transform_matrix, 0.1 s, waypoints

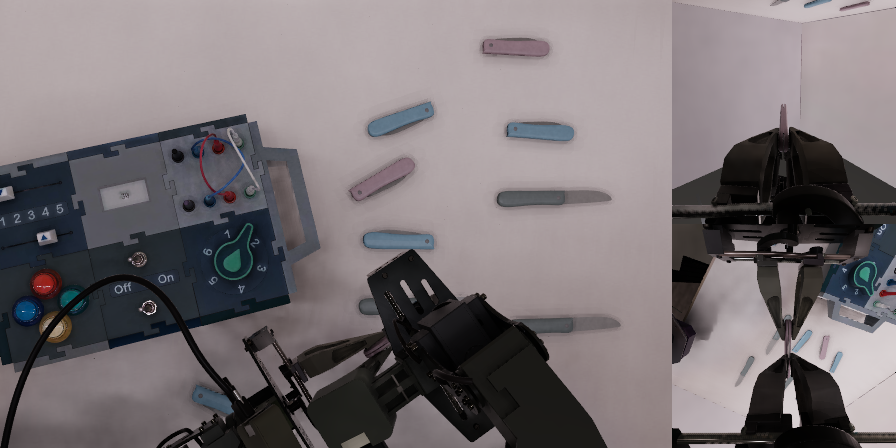R 251 -140 228, 3 3 -100, 86 51 4, 2. L 237 -114 198, 50 -87 1, 87 50 -1, 9. Camera 301 -4 844, 8 -11 -99, -4 -99 11
right matrix: -0.507 0.862 0.029 0.251 0.862 0.506 0.025 -0.140 0.007 0.038 -0.999 0.228; gripper: 0.002
left matrix: -0.003 0.866 0.500 0.237 -0.012 0.500 -0.866 -0.114 -1.000 -0.009 0.009 0.198; gripper: 0.009

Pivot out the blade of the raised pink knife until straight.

right matrix: -0.502 0.861 0.080 0.259 0.865 0.500 0.050 -0.153 0.003 0.095 -0.995 0.246; gripper: 0.001
left matrix: -0.006 0.866 0.501 0.237 -0.012 0.501 -0.866 -0.114 -1.000 -0.011 0.007 0.198; gripper: 0.000
